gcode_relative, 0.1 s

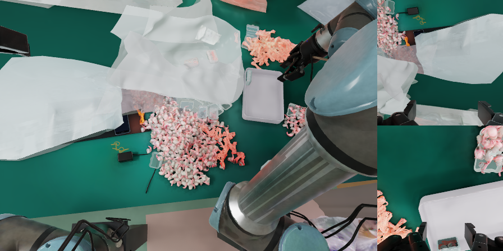R 546 -373 86, 4 32 -95, -93 37 8, 59. L 373 313 432, 48 1 -88, -1 100 1, 88. Camera 90 11 771, 36 -5 -93, -5 -100 4

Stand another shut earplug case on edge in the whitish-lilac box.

T1 G91 G1 X-3.6 Y-18.9 Z-1.7 A-5.7 B3.9 C-3.2 S59.3
